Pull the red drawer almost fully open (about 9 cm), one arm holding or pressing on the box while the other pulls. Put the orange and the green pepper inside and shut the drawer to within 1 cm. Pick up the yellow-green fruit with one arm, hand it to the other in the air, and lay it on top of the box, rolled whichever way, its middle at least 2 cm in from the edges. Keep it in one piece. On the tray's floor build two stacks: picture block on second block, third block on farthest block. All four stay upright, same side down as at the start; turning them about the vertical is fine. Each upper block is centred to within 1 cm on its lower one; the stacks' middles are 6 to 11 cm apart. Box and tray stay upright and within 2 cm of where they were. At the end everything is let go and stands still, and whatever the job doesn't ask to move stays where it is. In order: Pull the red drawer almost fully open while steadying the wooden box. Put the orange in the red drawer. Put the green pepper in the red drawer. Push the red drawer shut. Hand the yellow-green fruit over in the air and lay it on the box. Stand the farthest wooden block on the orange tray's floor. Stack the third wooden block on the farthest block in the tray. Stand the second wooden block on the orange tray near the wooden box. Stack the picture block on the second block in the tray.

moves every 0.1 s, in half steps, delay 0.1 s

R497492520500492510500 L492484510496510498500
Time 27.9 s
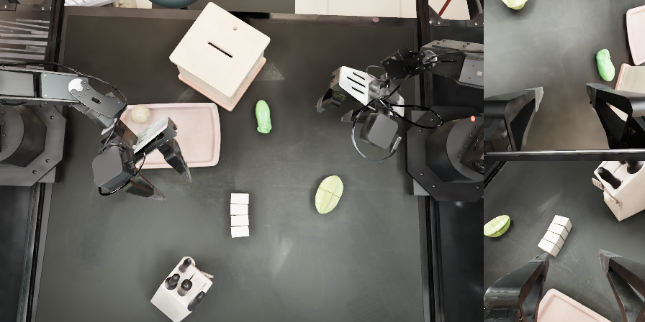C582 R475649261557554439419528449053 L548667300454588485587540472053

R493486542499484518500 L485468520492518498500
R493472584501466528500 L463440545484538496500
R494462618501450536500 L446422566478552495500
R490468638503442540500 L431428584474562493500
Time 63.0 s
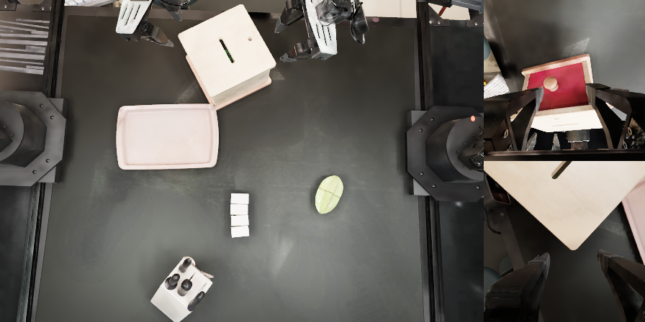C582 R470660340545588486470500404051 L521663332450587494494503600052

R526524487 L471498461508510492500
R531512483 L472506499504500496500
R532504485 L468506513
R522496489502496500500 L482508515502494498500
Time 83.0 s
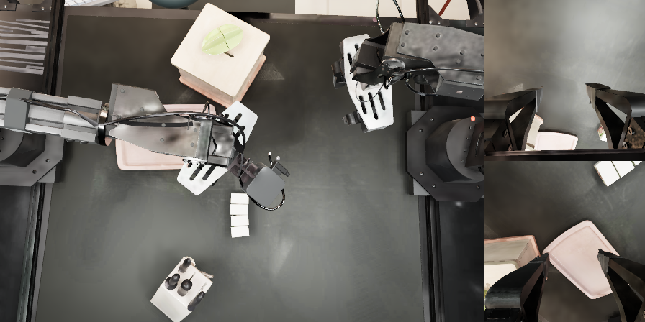C582 R497653270504599510424509435051 L548651302500600501478500597052

R528560357505584526500
R528568365503578524500
R526572371501570522500
R519562397498554516500
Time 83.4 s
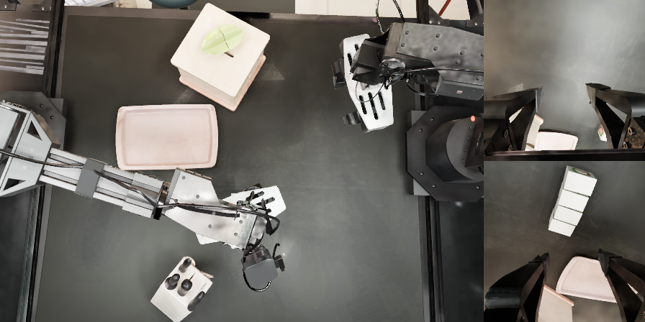C582 R501666250493599513404497472051 L548651302500600501478500597052

R514548422498542512500
R511518454498524506500
R505498476498510500500
R504484488
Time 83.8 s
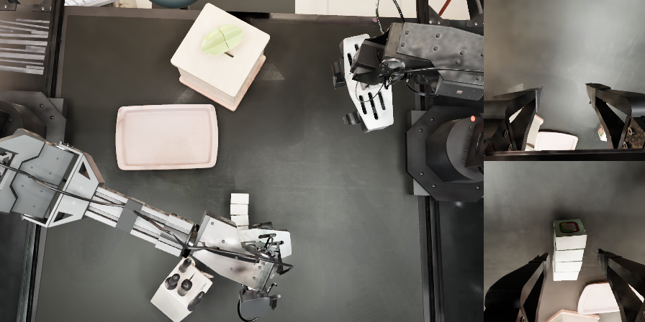C582 R502674241489598515401490488051 L548651302500600501478500597052

R504482488
R502482488
R502484488
R502484492
R502486494
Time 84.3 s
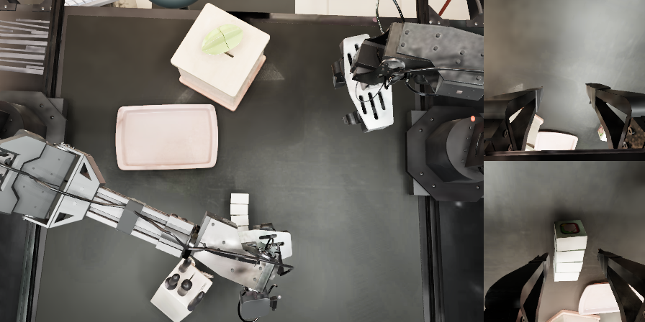C582 R503673241489598514401491489051 L548651302500600501478500597052

R502488494
R500488494
R500490498
R502490500
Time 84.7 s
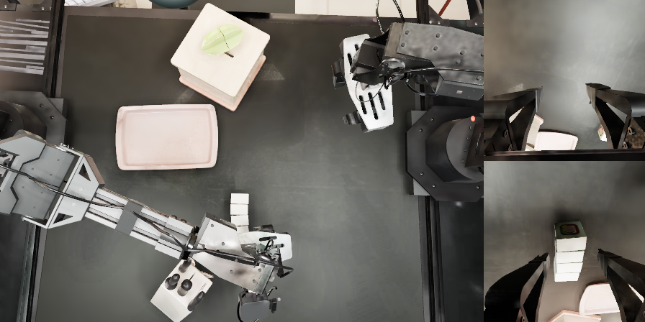C582 R503672240490599514401491490051 L548651302500600501478500597052

R500494500
R500498500
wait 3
R500514502
R498530502
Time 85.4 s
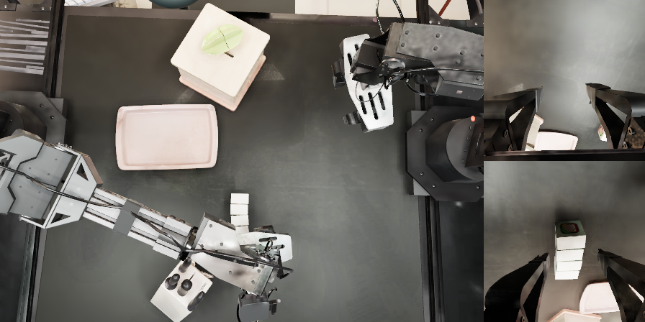C582 R503672240491599513401492490051 L548651302500600501478500597052

R496542504
R494548504500502502500
R492550504
R492550504
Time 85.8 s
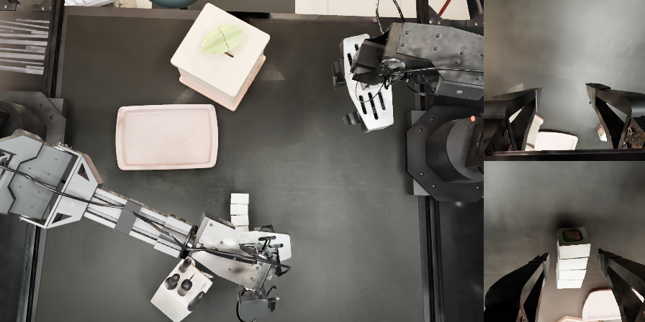C582 R503677240492599512401493491051 L548651302500600501478500597052

R492540504
R490532504502500506500
R490528506502498506500
R490528504502500506500
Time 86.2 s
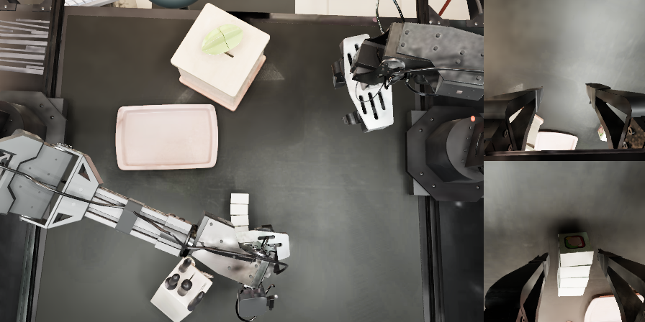C582 R503679240493599512401494491051 L548651302500600501478500597052

R490526504502500506500
R490526504504500506500
R492522504502500506500
R494516504
R498508504
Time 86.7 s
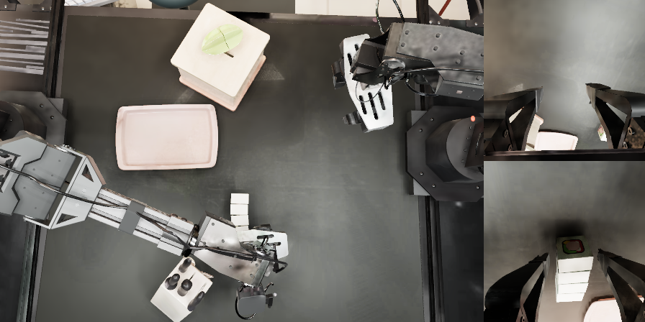C582 R502681240491599513401492491051 L548651302500600501478500597052

hold
hold
hold
hold
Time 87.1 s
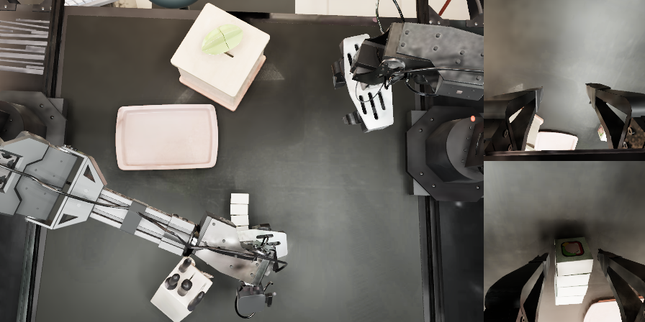C582 R502682240490599513401491491051 L548651302500600501478500597052

hold
R500498498500500500492
R500498498500500500492
R502498500500500498484
R502498500500500498484
R502498500500500500484
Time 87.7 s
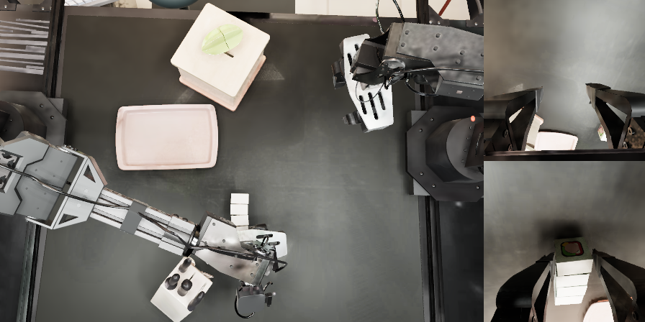C582 R502682240490599513401491491037 L548651302500600501478500597052

R500498500500500500484
R502498500500500500492
R502498500500500498492
R506486488494498496492
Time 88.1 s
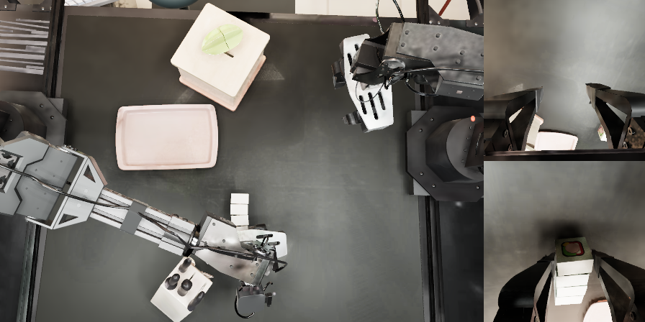C582 R502682240490599513401491491037 L548651302500600501478500597052

R509474478488498494490
R511444476490498494490
R511412480498500496490
R512392514504500498490
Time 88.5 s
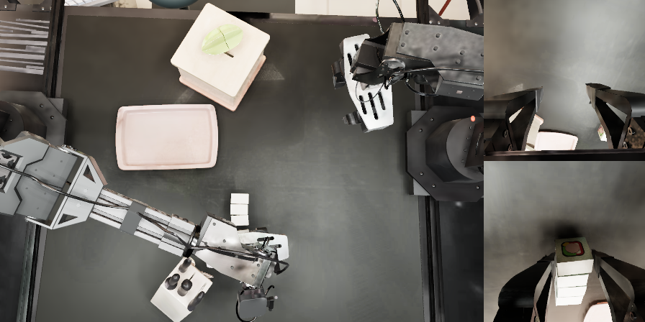C582 R503675238490599510401491491037 L548651302500600501478500597052

R511386540508502500490
R503424586506500498490
R496458624502498494490
R477484647500496494490
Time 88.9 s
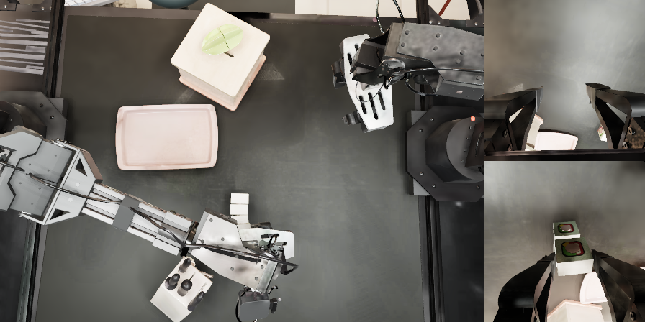C582 R503666248489598514401490493037 L548651302500600501478500597052

R457496647
R434500630500500496490
R420504619
R403506605500504496490
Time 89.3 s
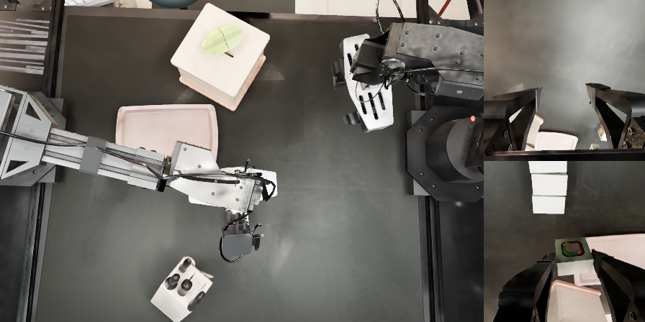C582 R490667274490599514401491493037 L548651302500600501478500597052

R393510599
R383512584500502498490
R374514570
R365516548500504500490
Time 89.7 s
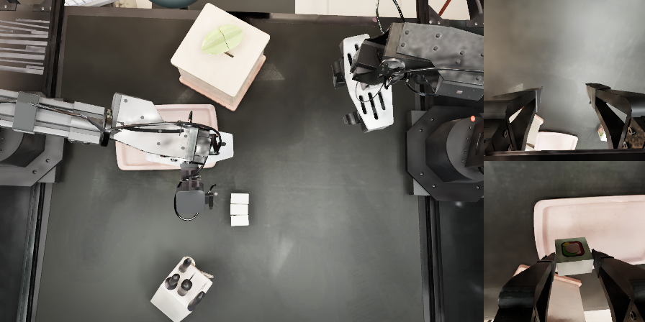C582 R473669287491599514400492495037 L548651302500600501478500597052

R363516530
R390534513
R422552506500500504490
R456558503
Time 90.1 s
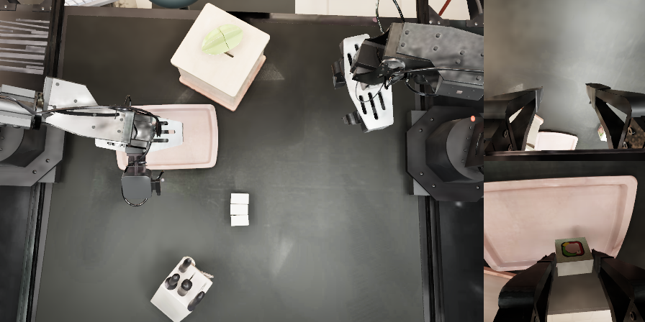C582 R454673290492599513400493497036 L548651302500600501478500597052

R478552503
R488544500
R488538500
R488526500
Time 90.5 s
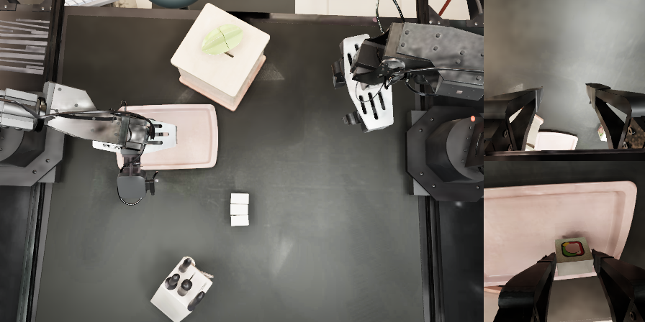C582 R452678290493599513400493498036 L548651302500600501478500597052

R490518500
R488516500
R488514500
R490514500
R488514500
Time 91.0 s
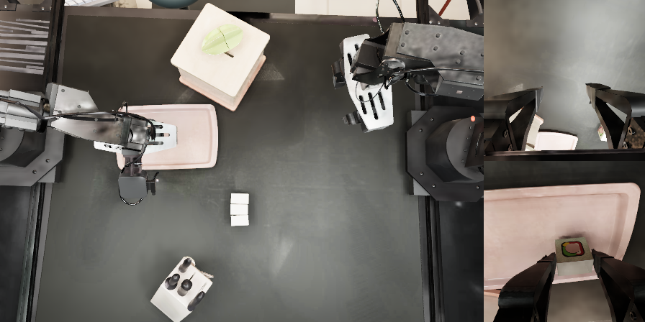C582 R452679291492599513400493497036 L548651302500600501478500597052

R492510500
R494506502
R498504500
hold
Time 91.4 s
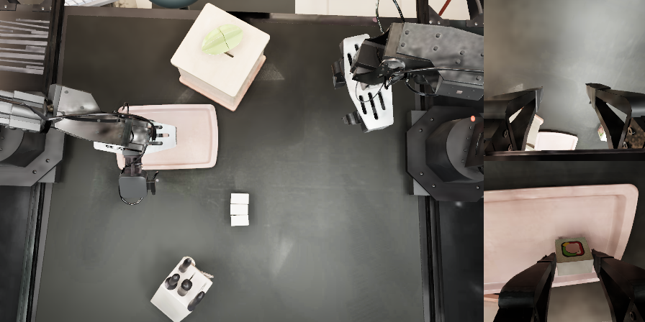C582 R451681291491599513400491497036 L548651302500600501478500597052

hold
hold
hold
R500500500500500500517
R500500500500500500517
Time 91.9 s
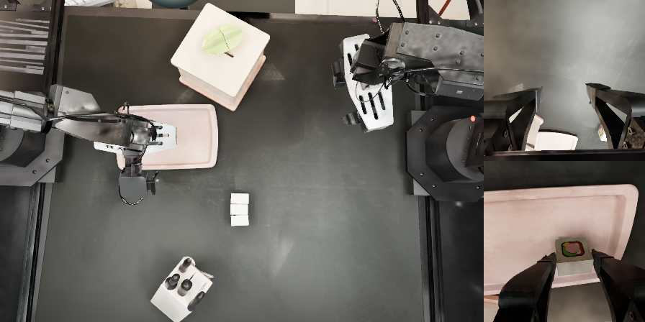C582 R451681291490599513400491497045 L548651302500600501478500597052

R500500500500500500511
hold
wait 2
R506480500500500492500
R512460500500500486500
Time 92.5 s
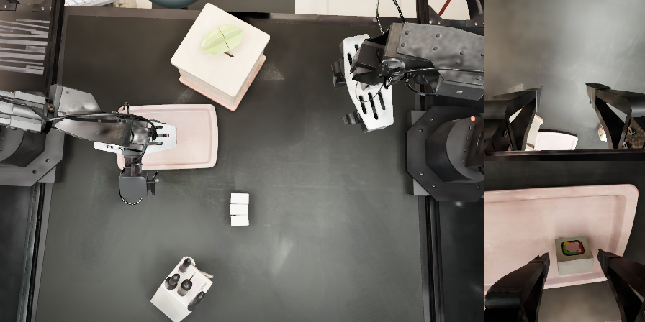C582 R451680291491599513400491497051 L548651302500600501478500597052

R514424500500500494500
R514400502500500506500
R556398506500502506500
R598404509
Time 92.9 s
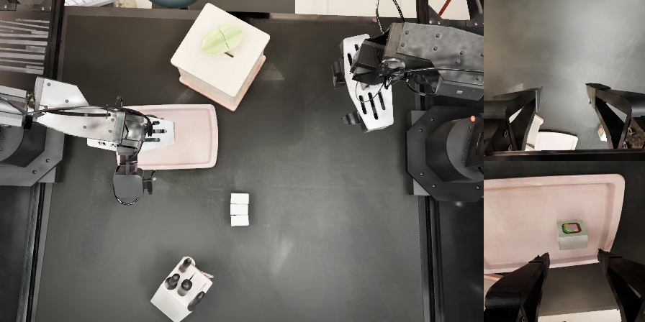C582 R455667291490598514401490498051 L548651302500600501478500597052

R624428500
R636442488
R635464460498502498500
R634478438
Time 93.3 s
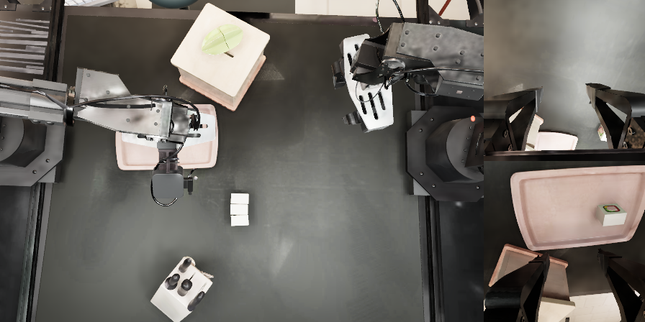C582 R480658287489598514401490497051 L548651302500600501478500597052

R621490412
R611498397
R590510385
R574520378498504496500
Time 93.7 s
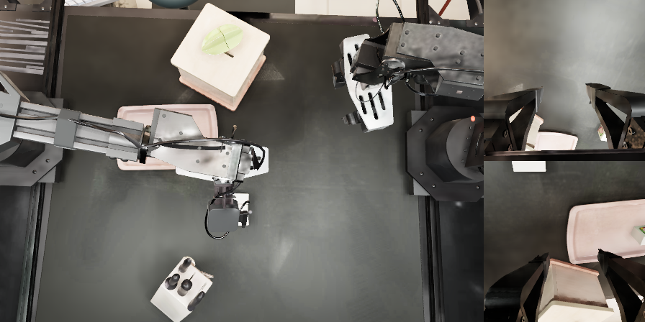C582 R496661272489598515401489498051 L548651302500600501478500597052

R552532374498504494500
R536542373498504494500
R521534397498502494500
R512524422496500496500
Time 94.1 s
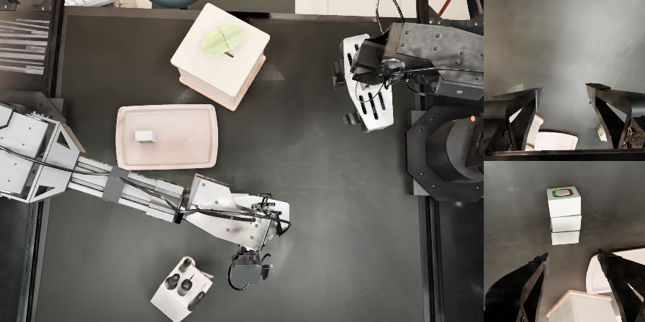C582 R502671251489598516401489500051 L548651302500600501478500597052

R511502458496500496500
R513486484496500494500
R512478498498498494500
R510476500498498494500
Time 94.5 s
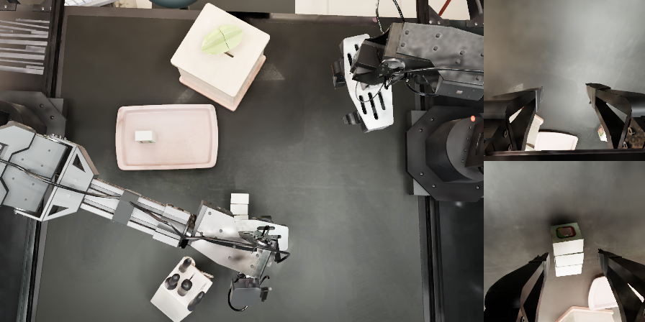C582 R502674246489598515401489500051 L548651302500600501478500597052

R510476500498500494500
R510476498496500494500
R510478500496500494500
R508480502
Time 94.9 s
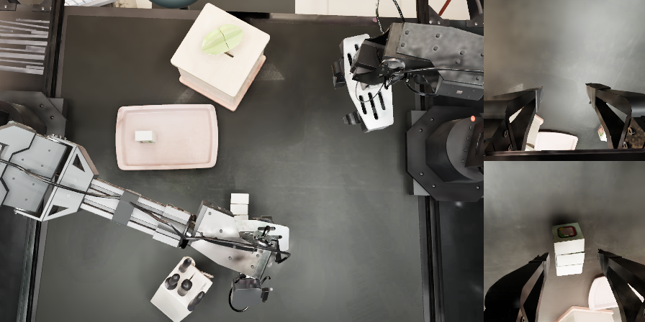C582 R502674245489598515401489500051 L548651302500600501478500597052

R506482502
R504484502
R504490502
R502496502
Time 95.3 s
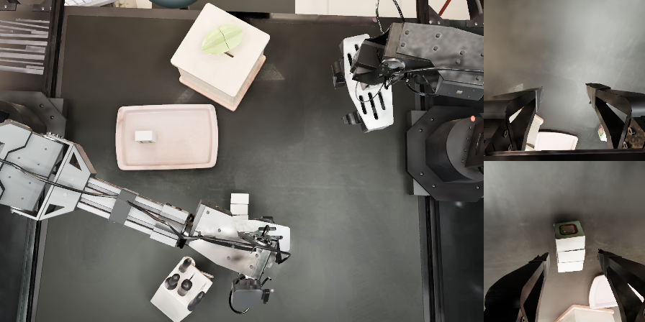C582 R503672245491599514400491500051 L548651302500600501478500597052

hold
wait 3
R498514500500496500500
R498530502502494500500
R494542502502494502500
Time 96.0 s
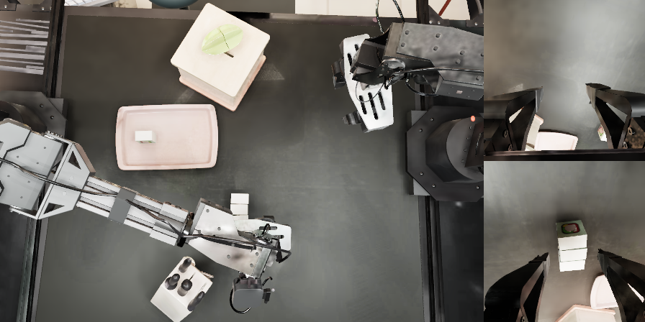C582 R503672245492599513400492499051 L548651302500600501478500597052

R492550502502494502500
R492556502
R490558502
R490548502502498506500
